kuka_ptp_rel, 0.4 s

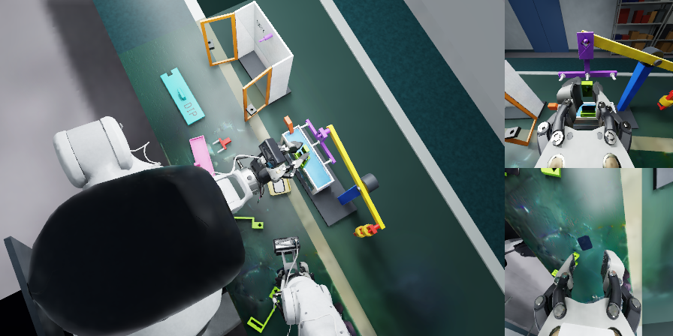R joints 40 -55 -69 -129 -1 9 24, 270 -162 107, 9 24 -97, 95 -32 0, 50. L joints 94 -78 -51 -117 97 44 -12, 429 113 258, 100 6 1, 6 -100 0, 18. Camera 187 -75 1213, 10 21 -97, 90 -45 0

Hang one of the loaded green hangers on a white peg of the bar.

R: GRIP(49.1)
L: PTP_REL {A1 -0.63, A2 -0.43, A3 -0.52, A4 1.13, A5 -1.51, A6 -0.45, A7 1.58}
L: GRIP(0.0)
